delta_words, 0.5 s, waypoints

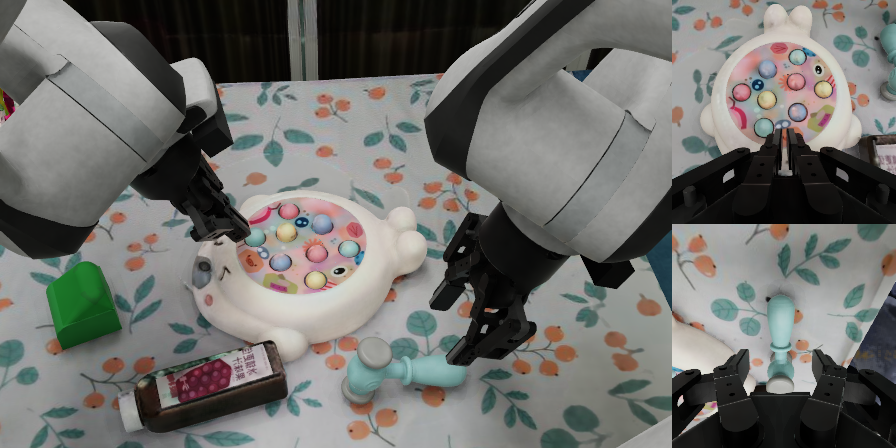R 112 647 455, -41 91 -7, 17 0 -99, 56. L -109 638 578, 45 88 13, 28 0 -96, 6. Camera 746, 0 74 67, 100 0 0

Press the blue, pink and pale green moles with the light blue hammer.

R left 1 up 2 tipaway 0 close 1 L right 2 down 4 away 2 tipaway 0
